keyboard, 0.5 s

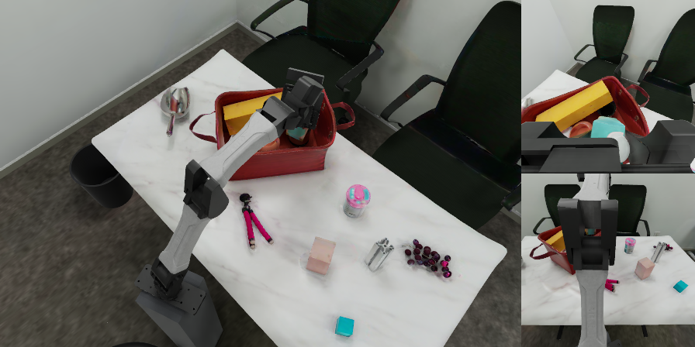R 109 937 774, 22 60 77, 95 3 -30, 56. Camera 1181, 0 85 53, 100 0 0

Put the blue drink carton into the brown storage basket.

> d2 f68 w12 k7 j2 x40
